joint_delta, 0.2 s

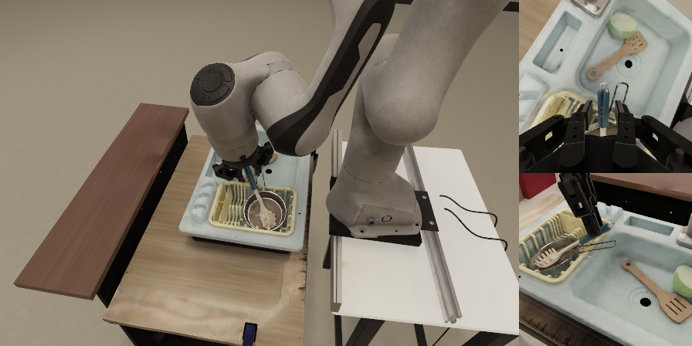R joints 0 -18 18 -172 -23 141 52, 261 21 130, -8 -38 -92, -86 -45 26, 30. Camera 156 559 688, 10 -69 -71, -99 -16 1

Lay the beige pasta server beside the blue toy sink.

R488513502496482517511497
